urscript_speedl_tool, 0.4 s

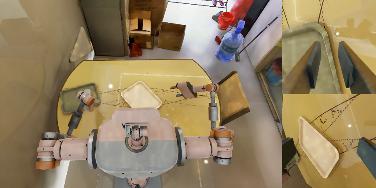R 282 1126 713, -61 72 35, 63 70 -35, 78. L -341 1170 622, 3 95 30, 10 30 -95, 22. Camera 1250, 1 85 52, 100 -2 0

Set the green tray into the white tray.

speedl(in_tool([0.000, 0.000, 0.000, 0.00, 0.00, 0.00]), a=5) # right
rq_move(1) # right
speedl(in_tool([-0.035, 0.008, 0.014, 0.06, -0.16, -0.12]), a=5) # left
rq_move(185) # left
